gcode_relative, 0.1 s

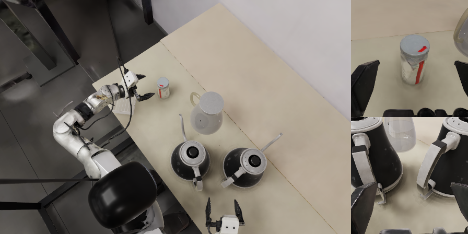R 235 -166 156, 58 74 -34, 78 -62 -2, 81. L 282 348 139, 91 -13 -39, -15 -99 0, 82. Camera 102 -88 996, 21 29 -94, 81 -59 0

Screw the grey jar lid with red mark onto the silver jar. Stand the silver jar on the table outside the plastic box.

T1 G91 G1 X0.0 Y0.0 Z0.0 A0.0 B0.0 C0.0 S81.8
T2 G91 G1 X0.2 Y0.5 Z-0.2
